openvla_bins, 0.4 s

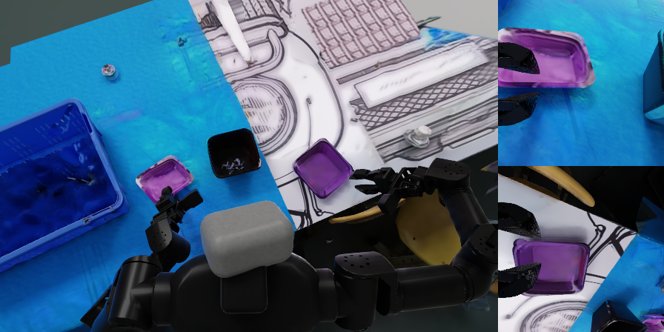R 382 58 1243, -52 5 85, -57 -76 -31, 39. L -293 107 1318, -11 -29 95, 51 81 30, 29. Camera 1323, -1 -31 -95

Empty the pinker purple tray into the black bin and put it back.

128 128 128 128 128 128 112 132 136 86 129 128 127 110
